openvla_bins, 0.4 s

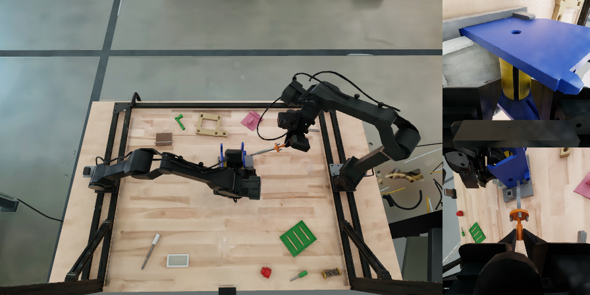R 242 -14 965, -32 67 67, 7 -69 72, 11. L 60 75 1024, 22 -32 92, -3 -95 -32, 35. Camera 1027, 1 -42 -91

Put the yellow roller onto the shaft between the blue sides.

131 139 139 108 119 145 0 128 128 128 128 128 128 0
